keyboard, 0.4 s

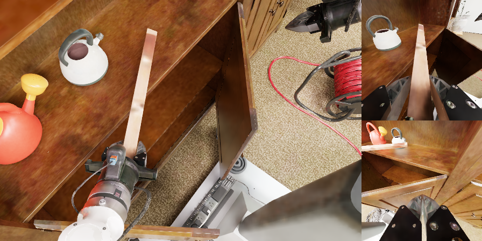R 290 633 523, -74 65 18, 24 0 97, 0. L -114 668 214, 9 58 81, 99 2 -12, 32. Camera 702, 0 92 38, 100 0 0

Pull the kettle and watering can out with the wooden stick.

L> a11 w54 k1 e5 x32
